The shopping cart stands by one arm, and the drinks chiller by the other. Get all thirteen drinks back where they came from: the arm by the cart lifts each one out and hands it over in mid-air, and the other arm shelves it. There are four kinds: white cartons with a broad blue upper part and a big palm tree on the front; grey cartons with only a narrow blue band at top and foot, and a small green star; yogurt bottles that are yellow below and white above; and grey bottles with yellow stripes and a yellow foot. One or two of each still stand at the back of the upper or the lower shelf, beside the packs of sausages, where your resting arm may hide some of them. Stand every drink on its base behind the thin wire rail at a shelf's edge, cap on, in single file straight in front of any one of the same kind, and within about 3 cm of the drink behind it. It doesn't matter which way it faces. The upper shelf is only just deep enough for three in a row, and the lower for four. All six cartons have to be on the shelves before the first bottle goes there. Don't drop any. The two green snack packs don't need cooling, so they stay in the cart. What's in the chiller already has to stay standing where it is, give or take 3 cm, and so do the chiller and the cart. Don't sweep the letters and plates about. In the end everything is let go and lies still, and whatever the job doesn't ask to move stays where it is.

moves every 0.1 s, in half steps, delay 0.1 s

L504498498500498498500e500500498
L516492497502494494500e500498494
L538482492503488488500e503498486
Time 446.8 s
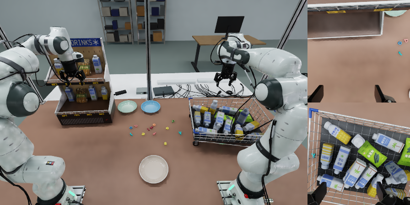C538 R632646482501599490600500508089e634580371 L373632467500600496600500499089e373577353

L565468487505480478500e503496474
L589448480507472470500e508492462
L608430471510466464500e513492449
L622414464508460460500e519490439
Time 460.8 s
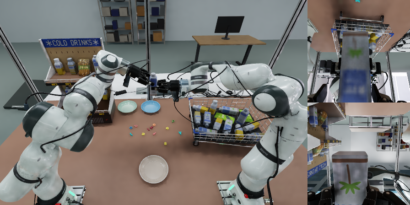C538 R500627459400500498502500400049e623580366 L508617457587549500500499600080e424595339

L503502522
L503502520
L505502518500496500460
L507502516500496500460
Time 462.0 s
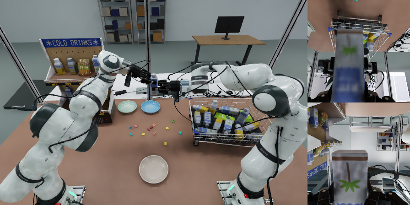C538 R501627459400499498502500400062e623580366 L509618460587549502498499600049e428598341

R520512503498502498512 L476492499
R542524506 L454480500
R590526506 L408486499500498496490
R636526505496500494500 L370494494498496498490
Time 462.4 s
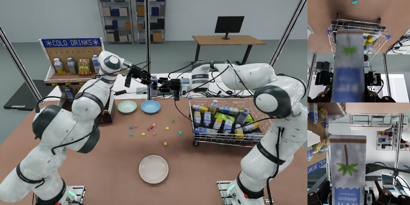C538 R502624459400498498502501400080e624579364 L507619461586550504496499600049e429599340

R678536503491500486500 L338520492498484504490
R698546498485500475500 L324544489496472508490
R701558492474502461500 L322576489493456512490
R697566488466502452500 L324602493493442518490
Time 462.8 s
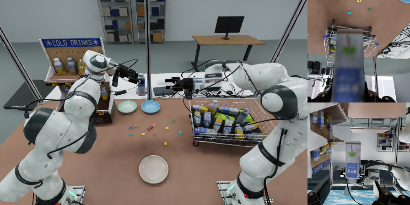C538 R526625462400503498502499400080e630577358 L485620463584552513484500599049e427597335

R693572488463506446500 L324622501493430520490
R691574490461508444500 L324630503493422522490
R691578492461510442500 L320632505495418520490
R691578494459514442500 L316628505497416516490
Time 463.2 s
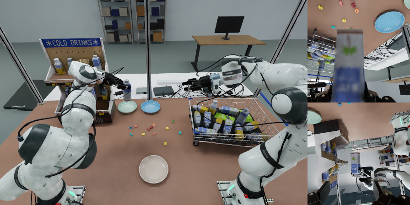C538 R555632462404528499496484401080e635576349 L460633466572558539452502587049e431603322

R690578498461516442500 L313624507501416510490
R692574502461518440500 L311622507504416506490
R694572506463522440500 L311626507506416502490
R696570508465524440500 L312628505508418502490
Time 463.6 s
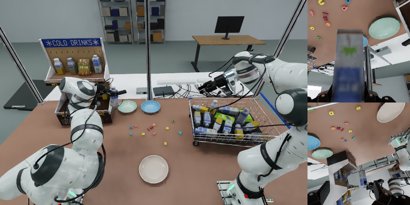C538 R583640461416554500482471406080e637576345 L433648470547559566419500558049e439616313

R696568508467526442500 L314626503512418501490
R698568506467528442500 L314624503514420501490
R700568506469530442500 L330610501514430501490
R702568506471530440500 L344598502514438501490
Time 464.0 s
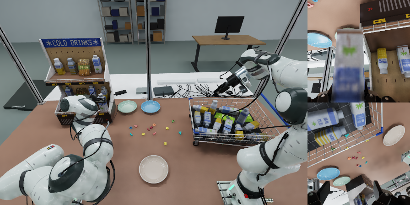C538 R611648462434575502460467414080e637576344 L407665473517552584402501519049e445630311

R704568510473532441500 L384570500510456502490
R705570516475534441500 L420548498504470504490
R707572520477538441500 L456526494500486506490
R709576522479538443500 L480514491500494506490
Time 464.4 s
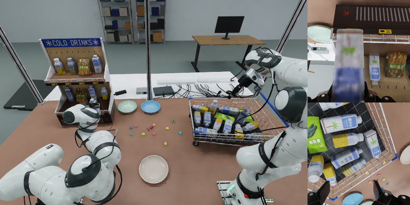C538 R639654461459591502439474426080e637576345 L391675475498547588400502496049e449639316

R705586522483538443500 L493510490498498506490
R701596520485536445500 L497514490498498506490
R667608516488530453500 L497514490498498506490
R636618511490524461500 L497514490496500506490
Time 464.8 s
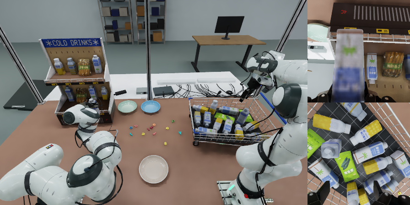C538 R667663463485599503421489440080e638576349 L389674475496546589400503494049e449641317

R590600506491516474500 L499514490496500506490
R558576501491510484500 L500512490
R538548500493506490500 L500508492
R532530498495504490500 L500506492
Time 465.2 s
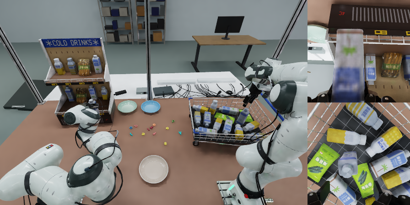C538 R678674465494600502416496447080e639576354 L389676474495546589400501494049e449641317

R532524498495502490500 L498504494
R530524496495502490500 L496502496
R528524495492502492500 L494502496
R528524493492502492500 L494502496
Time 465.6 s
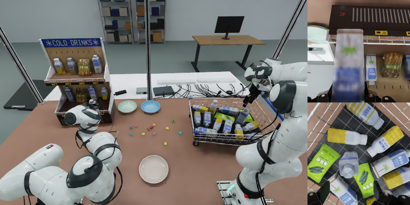C538 R679675465495600502415497447080e639577354 L390676474495546588400500494049e449641316

R524524497494502494500 L496502496
R516520501496500496500 L498502498
R508512502 L500500498
R502504502
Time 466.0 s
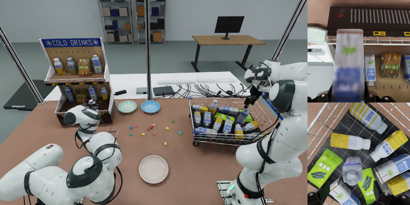C538 R682678464498600500415499448080e640577356 L389676474494547588400499494049e449641316

hold
R498494502
R500492502
R500492502
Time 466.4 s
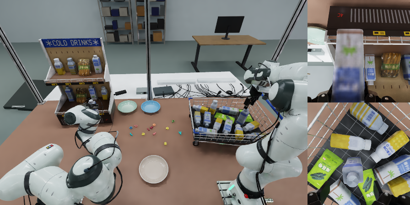C538 R682679464499600499415499447080e640577357 L389676474494547588400499494049e449641316

R500494500
R500496500
hold
hold
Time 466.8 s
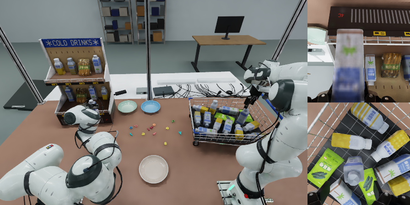C538 R682678465499600500415499447080e640577357 L389676474494547588400500494049e449640316

hold
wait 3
R498500498500498500500 L496500500
R496500498500494498500 L490500500
R496504498500488498500 L464498498
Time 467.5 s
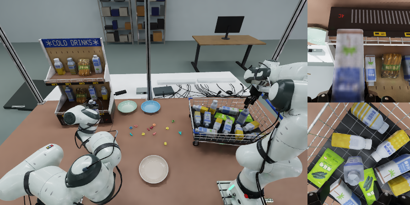C538 R682678465499600500415499447080e640577357 L389676473495547588400500494049e449640316

R494510498502482498500 L440496499
R496544498502484498500 L410494500500502500490
R498576496502488498500 L388492502
R500600498502492500500 L391492509500500500490
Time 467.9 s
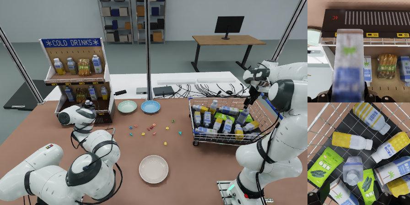C538 R681679465500600500417500444080e640577357 L381676472496549587400499495049e449639319

R500610500502492500500 L403490513e506478584
R502586504502492500500 L438492539e504478586
R502558506502494500500 L467494560
R502528506 L489494598
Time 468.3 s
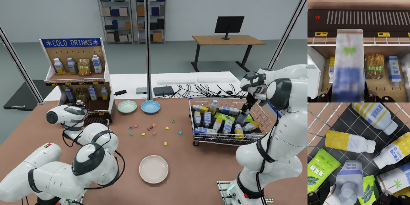C538 R681693464500600499418500442080e641578360 L367676472495550587400498495049e451637330

R502512506504496500500 L498492628
R500506506504496500500 L497496650
R500506504504496500500 L492500660
R500506504504496500500 L488504664
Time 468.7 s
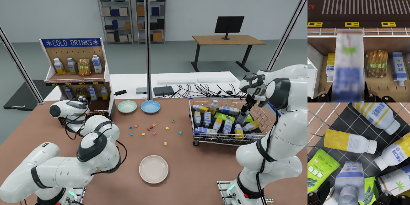C538 R681694464501600499418500442080e641578362 L366675486496550587400498496049e450636343

R500506502 L488506664
R498506500 L490522662504498496490
R498504500 L492540658504496494490
L495554650504494494490
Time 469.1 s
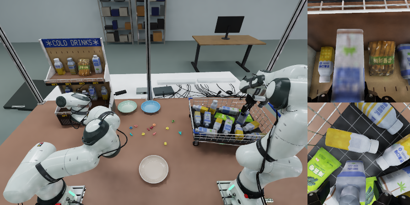C538 R682695465501600501419501441080e641578362 L365676506497550586400496498049e446637362

L493562642504494494490
L492550616506492494490
L489536594506492494490
L489526564506492496490e480538547
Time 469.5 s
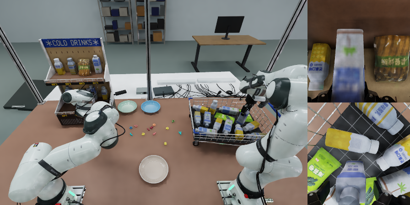C538 R682695465501600501419501441080e641578362 L365681523498551586400497499049e441639376

R496500502 L492520542504492496490e488532531
R496500502 L495520528504492496490
L495520522504492496490
L495520518504492494490
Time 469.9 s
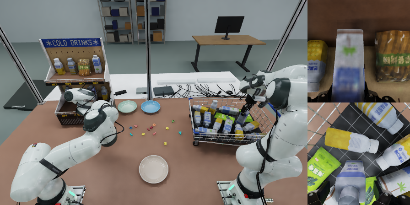C538 R681695465501600501419501441080e641578362 L365682528498550586400497499049e438640380

L493520518504492494490
L493518516504494496490
L493514514
L494508510
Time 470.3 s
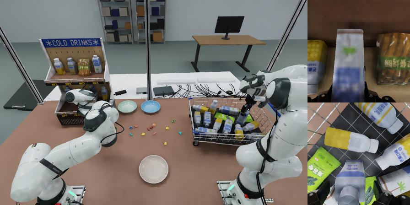C538 R681695465500600501419501441080e641578362 L364684529497549587400499497049e438642380

L496502506
hold
L502492498
L502490496
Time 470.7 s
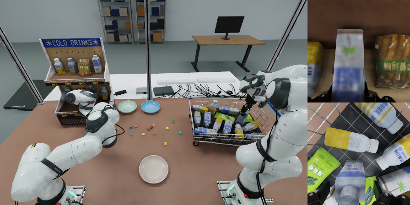C538 R681695465500600501419501441080e641578362 L363686531495549587400499495049e438645382

L502490496
L502492496
L504496496
L504500494
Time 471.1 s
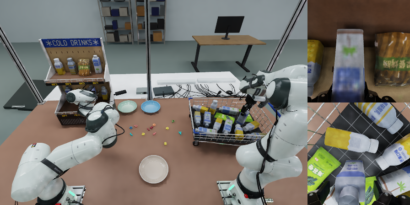C538 R681695465500600501419501441080e641578362 L363684531495548587400498495049e438645382

L504500494
L504500494
R500500500500498500460 L504510496
R500500500500498500460 L504518496
R500500500500500500460 L502530498
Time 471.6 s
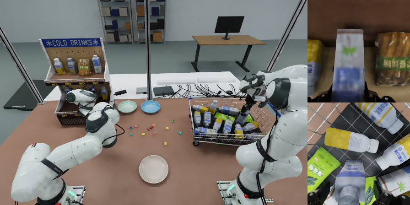C538 R681695465500600501419501441072e641578362 L364684531495548587400499496049e438645382

R500500500500500500460 L502542498
R500500498500500500460 L500536500
R500500498500500500460 L496524500e496494506
R500482498500500500460 L496524500e494490506
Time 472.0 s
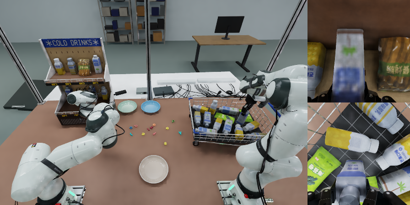C538 R681695465500600501420501441049e641578362 L364687531496548588400501495049e438645382

R500466498500500500460 L496524500
R498418498 L496524500
R496370498 L496524500
R478326497500496500490 L496524498496500502527
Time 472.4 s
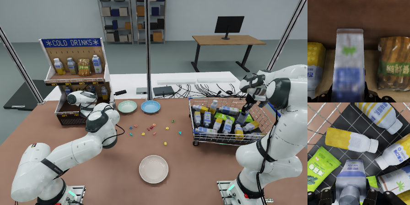C538 R681693465500600500420500441049e641578361 L365687531496547588400500495049e438645382

R460302496500492500490 L494524498496500502527
R428322490500484498490 L494522498494500500527
R405350487500478498490 L494518498496500500521
R391398487500476496490 L497484482498500500507
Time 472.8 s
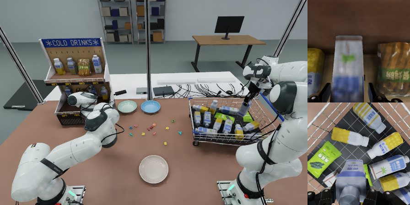C538 R675669465499600501423499437049e638576353 L364691530495549587400499495072e438644382

R387434486500474496490 L506460464
R387454484500474496490 L510436420
R389464482498474498490 L516420377
R387466478498474498490 L522410339
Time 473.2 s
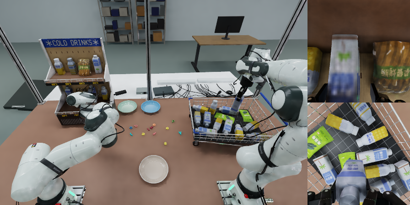C538 R656659465499600501433500426049e635576346 L362687527494548588400498494076e439642379

R387464478500474498490 L527410317496504496500
R387460478502474498490 L529414311496506494500
R389458476502474498490 L527420311494508494500
R389458474502476498490 L549430330494514494500
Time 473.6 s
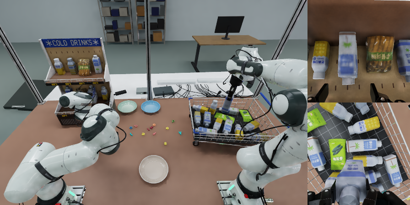C538 R638657464499600500444499417049e634576344 L364672505492547588400496493076e445633360

R391458475500476498490 L568438347494522494500
R391458477500474498490 L612452379494536496500e492456335
R391458481500474498490 L645460403494546498500
R391456485500474498490 L670466424498554496500
